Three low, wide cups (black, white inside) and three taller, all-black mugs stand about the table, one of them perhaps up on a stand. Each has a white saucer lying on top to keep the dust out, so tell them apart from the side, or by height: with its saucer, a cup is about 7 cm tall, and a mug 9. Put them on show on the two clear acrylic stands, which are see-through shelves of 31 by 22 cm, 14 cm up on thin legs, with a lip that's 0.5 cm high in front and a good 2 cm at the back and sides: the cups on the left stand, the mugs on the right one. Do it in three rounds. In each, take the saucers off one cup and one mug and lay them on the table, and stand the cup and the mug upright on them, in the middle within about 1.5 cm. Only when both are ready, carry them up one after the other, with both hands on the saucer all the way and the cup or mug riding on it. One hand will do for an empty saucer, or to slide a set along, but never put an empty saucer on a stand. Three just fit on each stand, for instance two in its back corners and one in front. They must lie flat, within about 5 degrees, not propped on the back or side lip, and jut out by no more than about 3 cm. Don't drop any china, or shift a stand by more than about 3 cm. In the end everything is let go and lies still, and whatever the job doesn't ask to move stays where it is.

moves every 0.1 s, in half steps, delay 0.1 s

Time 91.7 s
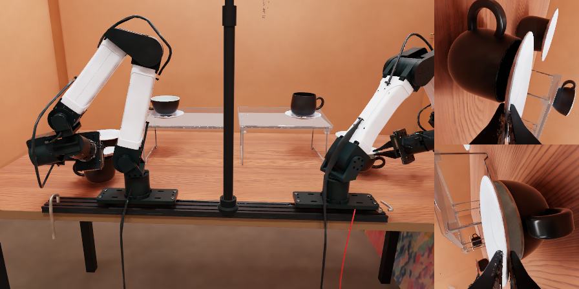C518 R625588513434545561528589464005 L414583489499546589487412546005

R496408468507506483497 L519426509494532524496
R487422459509508485497 L537446513494542524496
R467446454507508489497 L553468516494544522496
R453462453505506492497 L557480518496544522496
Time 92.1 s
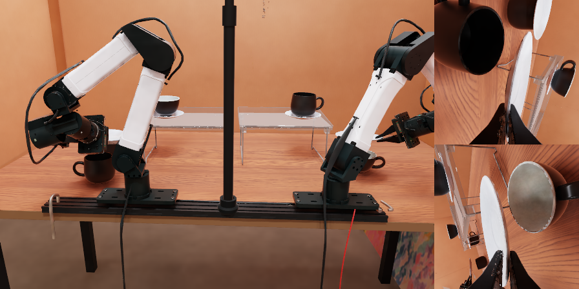C518 R623576507439550561534586463005 L421574490512551585497414552005

R443476458505506492497 L559488518495542520496
R441484464507506489497 L565494520497540514496
R438494472507506489497 L569502519499538508496
R436502478507504491497 L577506519500534500496
